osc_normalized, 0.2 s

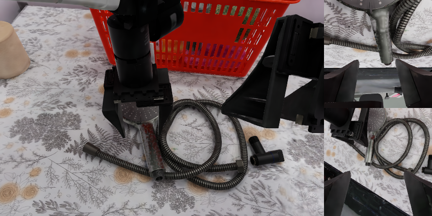R 198 -95 218, 62 53 -57, 34 -84 -41, 88. L 240 71 81, -8 -6 -99, 16 -99 5, 63. Camera -7 18 455, 62 4 -78, 9 -100 2

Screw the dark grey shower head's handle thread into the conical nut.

[0.000, 0.000, 0.000, 0.000, 0.000, 0.000, -0.99, -0.004, -0.006, -0.057, 0.020, 0.046, 0.011, -0.42]
